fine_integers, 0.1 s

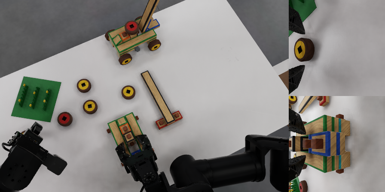R 377 -28 76, 70 0 -71, 0 100 1, 47. L 552 298 15, 43 25 -87, -51 86 -1, 67. Camera 221 -8 1004, 28 -13 -95, -43 -90 0
37734,-2763,7553,63,23642,46,4689,55196,29825,1510,-6941,25415,1766,6737

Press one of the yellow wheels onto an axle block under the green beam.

38162,-2934,7345,126,23609,7,4344,55314,29908,1018,-6892,25433,1764,6427
